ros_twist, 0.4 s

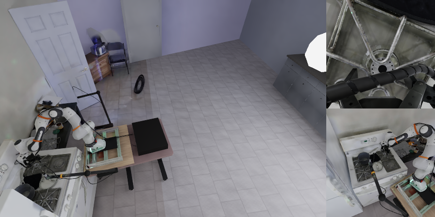R 569 126 26, -4 17 -98, 96 27 0, 86. Camera -526 1364 1767, -19 -69 -70, -96 26 0

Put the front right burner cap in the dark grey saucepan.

twist: {linear: {x: 0.003, y: -0.010, z: 0.067}, angular: {x: 0.00, y: -0.01, z: 0.00}}
gripper: {position: 0.089}
